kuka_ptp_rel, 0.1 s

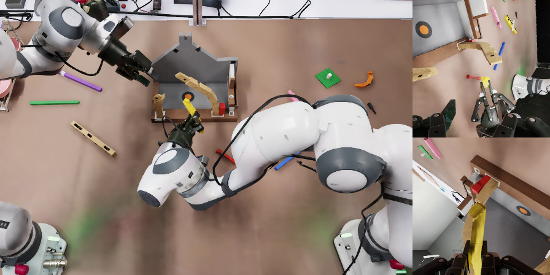R joints 59 41 23 -97 -82 88 -85, 374 22 185, 89 -32 -32, 5 77 -64, 16. L joints -12 6 -11 -120 -57 114 29, 449 154 285, -27 -74 -62, -22 -58 78, 60. Camera -188 0 1147, 45 -2 -89, -1 -100 1

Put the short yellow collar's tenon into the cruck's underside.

R: PTP_REL {A1 0.18, A2 -0.10, A3 -0.48, A4 -0.95, A5 -2.23, A6 0.82, A7 -2.50}
R: GRIP(0.4)
L: GRIP(60.0)
